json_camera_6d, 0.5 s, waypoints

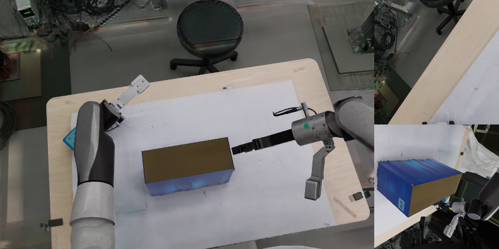R 140 60 819, -76 29 58, -60 3 -80, 56. L -246 -48 1118, -8 -16 98, 69 70 17, 38. Camera 1057, 0 -36 -93
{"right": {"position": [0.140, 0.060, 0.819], "rotation": [0.248, 0.956, -0.154, -0.596, 0.025, -0.802], "gripper": 0.056}, "left": {"position": [-0.246, -0.048, 1.118], "rotation": [0.715, -0.697, -0.053, 0.695, 0.700, 0.166], "gripper": 0.038}}

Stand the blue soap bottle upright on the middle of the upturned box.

{"right": {"position": [0.140, 0.060, 0.819], "rotation": [0.248, 0.957, -0.153, -0.596, 0.026, -0.802], "gripper": 0.057}, "left": {"position": [-0.246, -0.048, 1.117], "rotation": [0.714, -0.698, -0.058, 0.696, 0.698, 0.167], "gripper": 0.000}}
